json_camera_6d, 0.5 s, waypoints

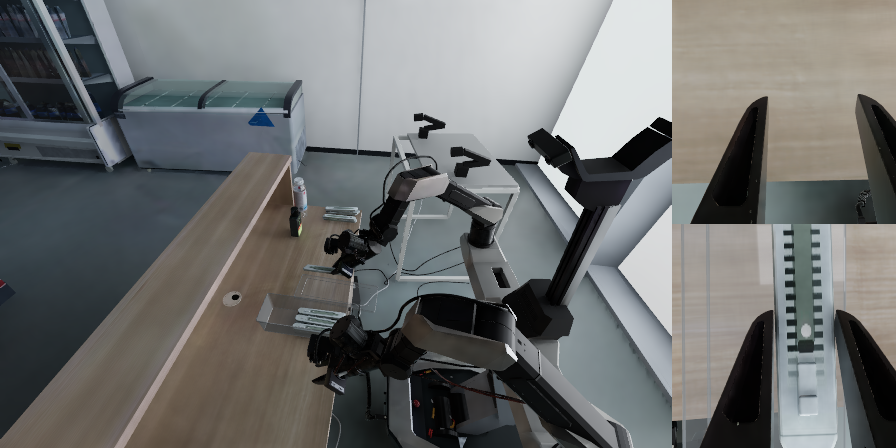R -6 153 1014, -62 47 63, 19 -69 70, 22. L -44 356 721, -70 47 53, 17 -62 77, 33. Camera 864, 0 -78 -62
{"right": {"position": [-0.006, 0.153, 1.014], "rotation": [-0.759, -0.556, -0.338, 0.193, -0.689, 0.699], "gripper": 0.022}, "left": {"position": [-0.044, 0.356, 0.721], "rotation": [-0.691, -0.629, -0.355, 0.166, -0.617, 0.769], "gripper": 0.033}}

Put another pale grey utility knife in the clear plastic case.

{"right": {"position": [-0.018, 0.222, 0.936], "rotation": [-0.763, -0.530, -0.370, 0.163, -0.712, 0.683], "gripper": 0.000}, "left": {"position": [-0.044, 0.356, 0.721], "rotation": [-0.691, -0.630, -0.355, 0.167, -0.617, 0.769], "gripper": 0.034}}
